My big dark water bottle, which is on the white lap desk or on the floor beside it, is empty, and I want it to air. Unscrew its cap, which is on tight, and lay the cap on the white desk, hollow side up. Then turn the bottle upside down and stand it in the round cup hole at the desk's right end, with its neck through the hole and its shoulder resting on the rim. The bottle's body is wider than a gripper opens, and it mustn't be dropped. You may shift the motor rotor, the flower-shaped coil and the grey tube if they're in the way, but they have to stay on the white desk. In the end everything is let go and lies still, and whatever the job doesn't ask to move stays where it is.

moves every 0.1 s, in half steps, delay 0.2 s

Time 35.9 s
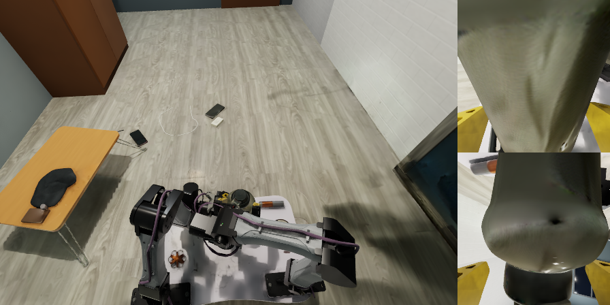C552 R508672327524548584403511522094 L504703329599505485485499401094

R494468515574500507500 L498502498
R494468513557502509500 L498502498
R493470509541502511500 L498502498
R491474507529502511500 L498502498
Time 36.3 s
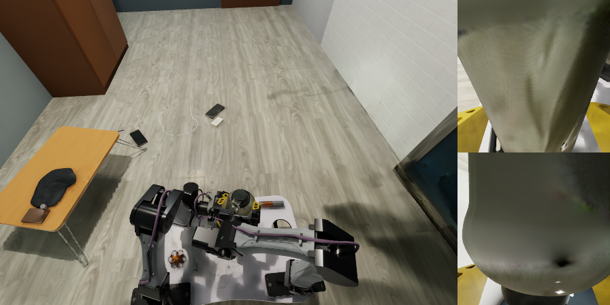C552 R509672328523523595403509521094 L504703329599505485485499401094

R493482505521502508500 L498502498
R496488504517500506500 L498502498
R496490504513500506500 L498502498
R498492502511500505500 L498502498
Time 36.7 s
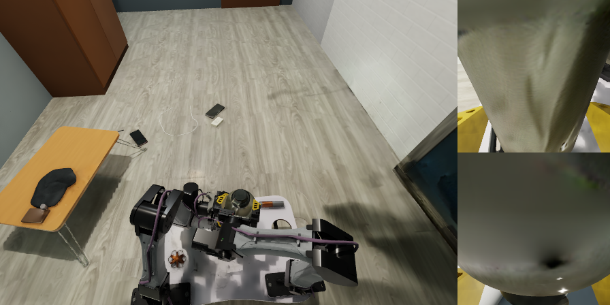C552 R508669329523517596403504522094 L504703329599505485485499401094

R500490502508500503500 L498502498
R500494500 L498502498
L498502498
L498502498
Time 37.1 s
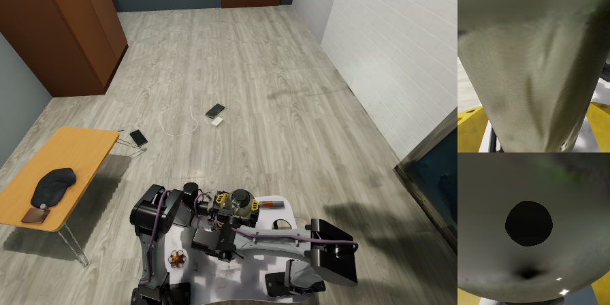C552 R507669329522512597403501522094 L504703329599505485485499401094

L498502498
L498502498
R504502500498500500460 L498502498
R506506501498502500460 L498502498
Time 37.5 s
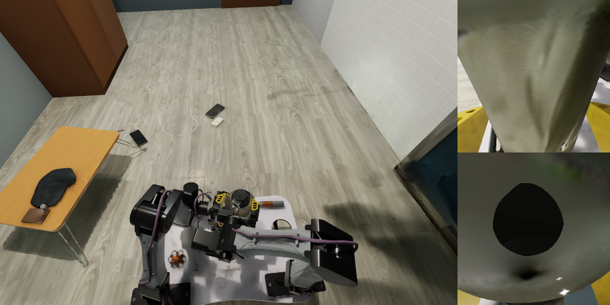C552 R507668329522512597403501522094 L504703329599505485485499401094

R506506501498502500460 L498502498
R502508500498500502460
R500508502498500502460
R500508502498500502460
